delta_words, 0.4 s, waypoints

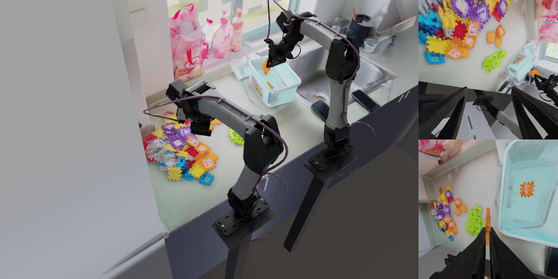R 269 875 1167, -44 90 6, 84 38 40, 5. L 7 842 806, 27 81 52, 15 -56 81, 71. Camera 1093, 1 76 65, 100 -1 0

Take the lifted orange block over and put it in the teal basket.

R right 41 down 31 away 43 ccw 1 tipright 6 close 5 L left 13 up 3 near 21 tipaway 5 cw 9 tipleft 10 open 1
